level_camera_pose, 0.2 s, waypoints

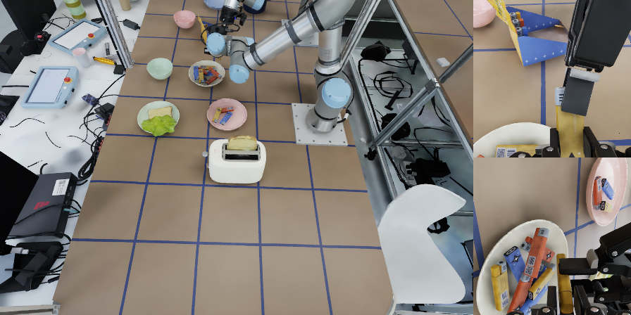R -44 842 1135, -27 67 -70, -1 -72 -69, 19. L -48 864 1100, 1 71 71, 100 -1 -1, 25. Camera 999, 5 87 49, 100 -5 0
R489711534473567430499428431019 L488716525501571571600499499025

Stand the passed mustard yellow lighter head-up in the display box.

R489711534473567430499428431000 L488716525501571571600499499004
